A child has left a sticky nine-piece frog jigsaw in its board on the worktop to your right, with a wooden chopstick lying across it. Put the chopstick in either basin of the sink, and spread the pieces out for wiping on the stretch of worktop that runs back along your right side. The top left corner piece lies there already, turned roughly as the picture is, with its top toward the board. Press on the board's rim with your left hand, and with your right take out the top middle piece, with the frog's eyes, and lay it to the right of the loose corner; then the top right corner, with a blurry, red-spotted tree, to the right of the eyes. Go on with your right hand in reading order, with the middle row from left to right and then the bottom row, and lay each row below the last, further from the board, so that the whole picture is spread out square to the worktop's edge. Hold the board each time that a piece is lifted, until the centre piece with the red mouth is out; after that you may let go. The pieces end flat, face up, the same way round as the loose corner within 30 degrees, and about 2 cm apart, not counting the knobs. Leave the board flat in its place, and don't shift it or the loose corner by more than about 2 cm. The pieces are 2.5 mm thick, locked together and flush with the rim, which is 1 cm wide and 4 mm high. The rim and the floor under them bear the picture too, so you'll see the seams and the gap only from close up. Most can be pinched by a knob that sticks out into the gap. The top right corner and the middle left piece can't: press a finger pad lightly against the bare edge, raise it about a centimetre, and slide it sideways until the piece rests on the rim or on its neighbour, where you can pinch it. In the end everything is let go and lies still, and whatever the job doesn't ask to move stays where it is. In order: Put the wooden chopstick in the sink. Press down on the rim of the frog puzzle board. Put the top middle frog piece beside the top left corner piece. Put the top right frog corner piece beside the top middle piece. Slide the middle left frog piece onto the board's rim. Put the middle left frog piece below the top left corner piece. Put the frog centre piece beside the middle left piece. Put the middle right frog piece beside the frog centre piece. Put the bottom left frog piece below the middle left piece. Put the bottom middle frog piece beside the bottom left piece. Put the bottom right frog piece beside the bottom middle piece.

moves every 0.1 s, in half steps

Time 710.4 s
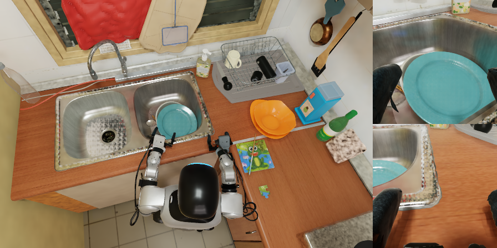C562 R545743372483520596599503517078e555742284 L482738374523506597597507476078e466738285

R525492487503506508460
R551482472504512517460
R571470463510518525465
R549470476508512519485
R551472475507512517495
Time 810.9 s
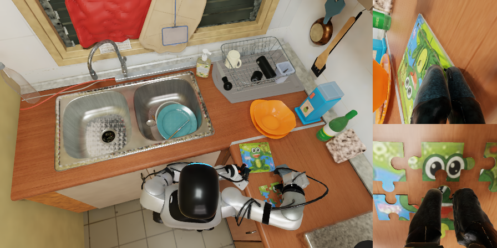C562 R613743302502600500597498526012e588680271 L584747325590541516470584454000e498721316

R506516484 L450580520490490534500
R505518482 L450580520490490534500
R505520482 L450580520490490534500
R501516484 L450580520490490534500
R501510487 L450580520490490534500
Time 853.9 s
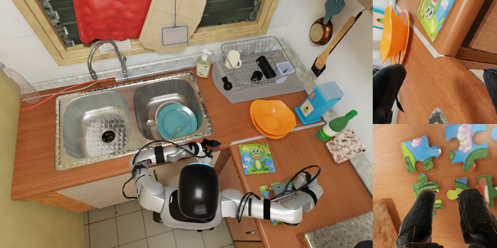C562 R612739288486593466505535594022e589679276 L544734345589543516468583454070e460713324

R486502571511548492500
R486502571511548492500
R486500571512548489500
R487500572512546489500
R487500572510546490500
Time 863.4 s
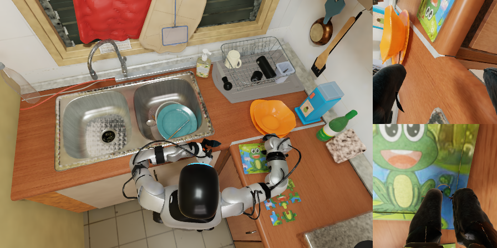C562 R606743336503600503599497513012e589694301 L544734345589543516468583454070e460713324

R533500438499494503500
R526496443502492503500
R528498442502492503500
R527496445502492503500
R527498447502492503500
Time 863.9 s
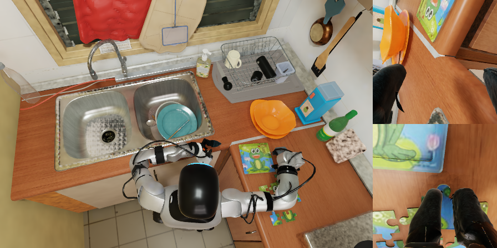C562 R615743321503600501599497517012e592689288 L544734345589543516468583454070e460713324

R529498443502492503500
R529498443502494503500
R531500442502494503500
R536502436502494503500
R538502435
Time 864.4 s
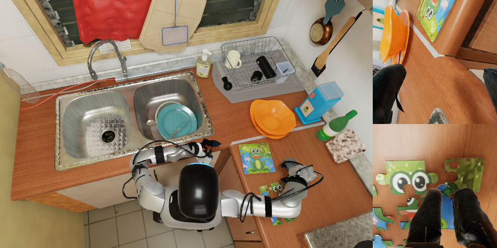C562 R622743307502600501597498522012e591682280 L544734345589543516468583454070e460713324

R538502432501496502500
R538502432
R539498434499498498500
R529498451
R525498456
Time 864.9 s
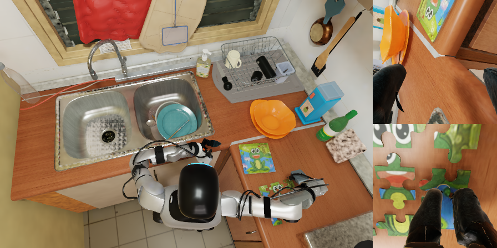C562 R628744296501600501596499527012e590679278 L544734345589543516468583454070e460713324

R523500460
R525500458498504497500
R521500464
R517502469
R513500476497502499500
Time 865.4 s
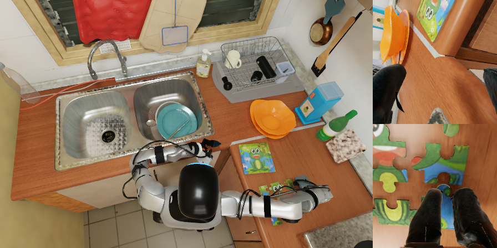C562 R631744291501600501596499527012e590680278 L544734345589543516468583454070e460713324

R511504480
R512508482
R512514482
R512512482
R510506483
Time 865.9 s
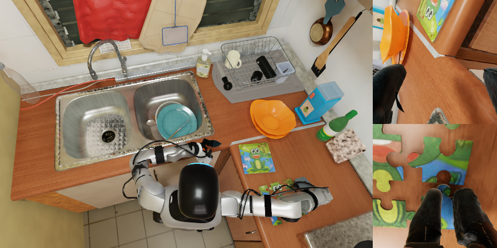C562 R632747290500600501596500528012e591682279 L544734345589543516468583454070e460713324

R509500484
R508498487
R508496487
R506496488
R506496488
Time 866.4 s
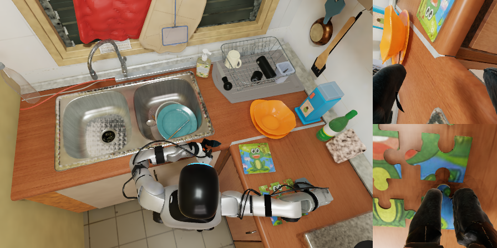C562 R632747289500600500596499528012e591683279 L544734345589543516468583454070e460713324

R505498489
R504496492
R504496495
R503498498
hold
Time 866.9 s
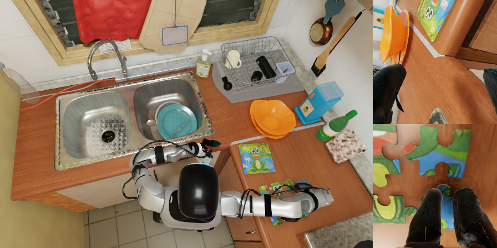C562 R633747288501600500597499526012e591683279 L544734345589543516468583454070e460713324

hold
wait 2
R498506501
R498512501
R498512501500500500514
R498510501498500501510
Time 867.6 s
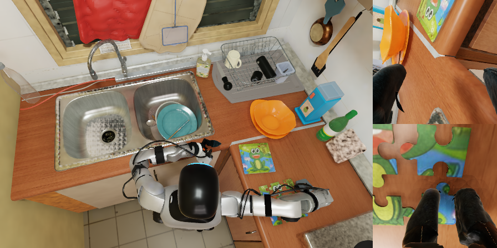C562 R633748288502600500597498526019e591683279 L544734345589543516468583454070e460713324

R498504501500500500506
R498504501
hold
hold
R498480501
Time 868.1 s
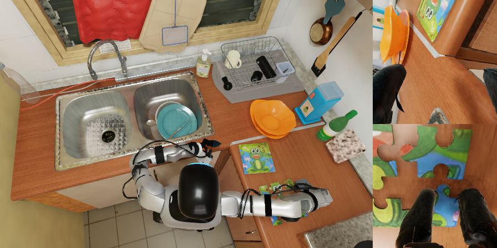C562 R633748288502600500597498526022e591683279 L544734345589543516468583454070e460713324

R498460501
R477466523
R459486546501498502500
R452500553
R448502558504498502500
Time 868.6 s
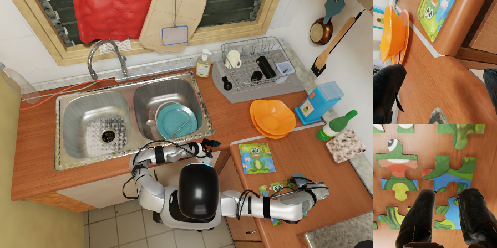C562 R627744294501600501597499525022e589678277 L544734345589543516468583454070e460713324

R447498561
R449498560
R449498560503498501500
R448498565
R448498563504498499500
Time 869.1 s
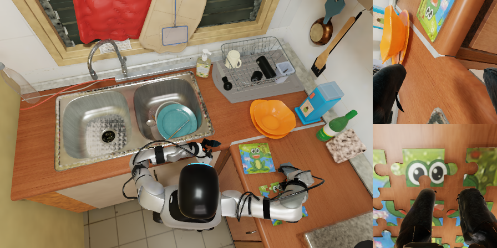C562 R616744306500600502597500524022e589678278 L544734345589543516468583454070e460713324

R448500565
R447502568506498498500
R458502556506498501500
R473504548
R478512549
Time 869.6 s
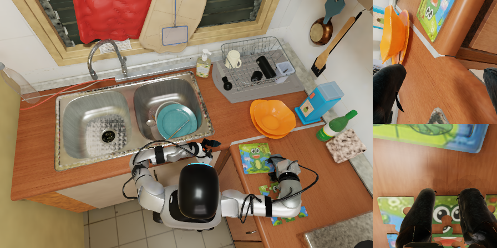C562 R607746316499600503597501523022e591683281 L544734345589543516468583454070e460713324

R482518544505496497500
R496514529505498497500
R501504526505498497500
R496500532504496499500
R493498536504494499500
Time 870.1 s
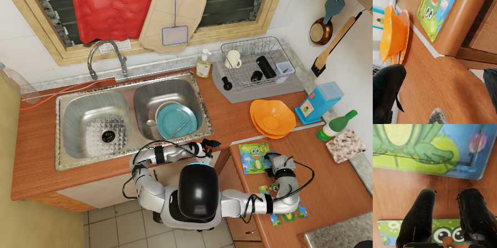C562 R606749321500600503598499522022e592688285 L544734345589543516468583454070e460713324

R492498537504494499500
R492498537504494499500
R493498536504496499500
R494500526
R495498518
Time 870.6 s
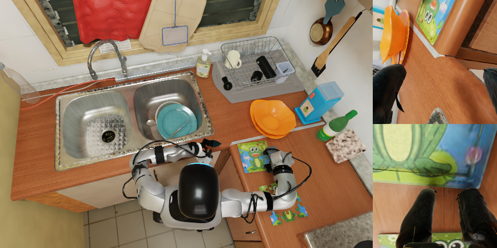C562 R606749325500600504598499522022e592691289 L544734345589543516468583454070e460713324

R497482502503494501500
R500468493503492501500
R505444482503490501540
R508432477504490499540
R514418471504488502534
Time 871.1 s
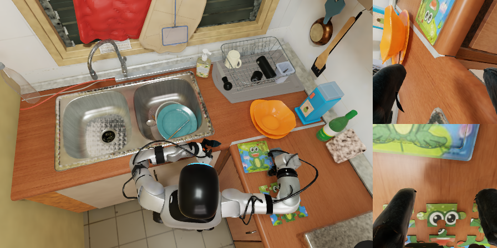C562 R608741320500600503597500523054e592686284 L544734345589543516468583454070e460713324

R516414467502486503515
R519408465504484502505
R521408464503486501500
R512436482503488501500
R504470499504490499500
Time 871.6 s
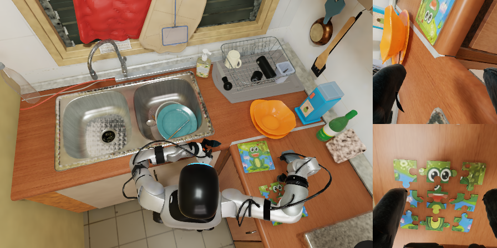C562 R612723311496600502596503528069e588677276 L544734345589543516468583454070e460713324

R498490508503494498500
R498494508503496498500
R497496509
R497496509
R498496508
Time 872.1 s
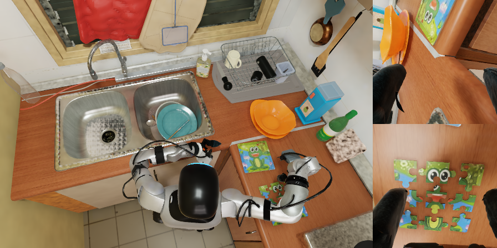C562 R612723312497600503595502530069e588677276 L544734345589543516468583454070e460713324

R499498506
R501498504
hold
hold
hold
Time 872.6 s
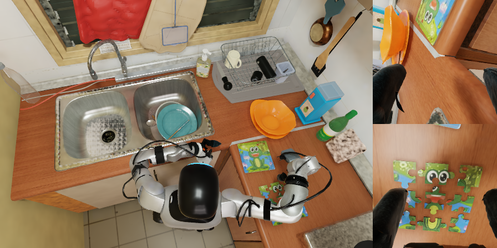C562 R612722312497600504595502531069e588677276 L544734345589543516468583454070e460713324

hold
hold
hold
hold
hold
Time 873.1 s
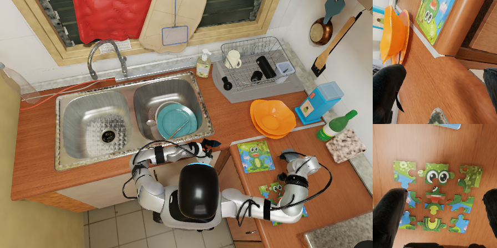C562 R612722312497600504595502531069e588677276 L544734345589543516468583454070e460713324

hold
hold
hold
hold
hold
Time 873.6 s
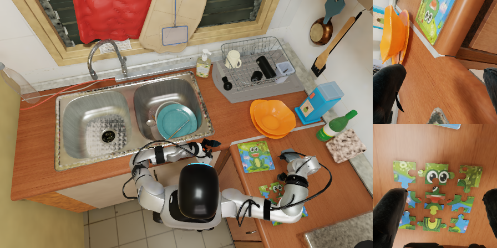C562 R612722312497600504595502531069e588677276 L544734345589543516468583454070e460713324

done
